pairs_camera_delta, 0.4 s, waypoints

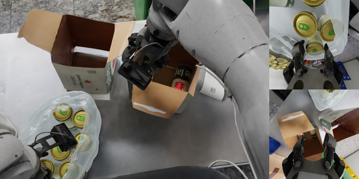R 12 -61 681, -31 48 82, -81 -58 3, 67. L -243 219 723, 0 35 94, 62 73 -27, 61. Camera 912, 0 -35 -94

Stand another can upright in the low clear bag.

R: position x=+13 y=-14 z=+12 rotation rx=+2.5 ry=+2.2 rz=-4.4 grip=-1 | L: position x=-1 y=+8 z=+13 rotation rx=-0.5 ry=-0.3 rz=+0.2 grip=-29
